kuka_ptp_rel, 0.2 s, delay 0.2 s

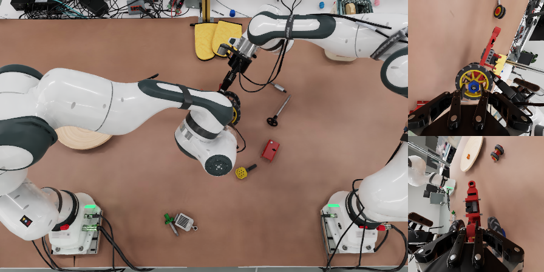R joints -5 48 47 -93 16 116 -41, 434 -41 157, -57 50 -65, 68 -17 -72, 17. L joints -38 24 -38 -117 83 126 129, 319 -60 180, 71 -12 -69, 70 24 67, 44. Camera -84 15 1045, 36 1 -93, -1 -100 -1

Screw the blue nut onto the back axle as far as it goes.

R: PTP_REL {A1 0.00, A2 0.00, A3 0.00, A4 0.00, A5 0.00, A6 0.00, A7 -0.05}
R: GRIP(0.0)
L: PTP_REL {A1 -0.09, A2 -0.02, A3 0.05, A4 0.00, A5 -0.05, A6 -0.01, A7 0.01}
L: GRIP(43.7)
